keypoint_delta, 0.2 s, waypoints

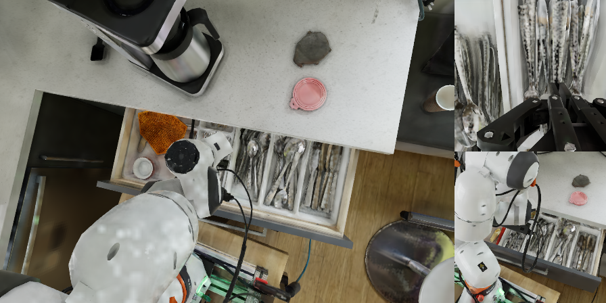R -189 848 33, -3 100 2, -97 -4 25, 7. Camera 753, -16 98 7, 99 16 0

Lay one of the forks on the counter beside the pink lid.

R503486485500498496513500492
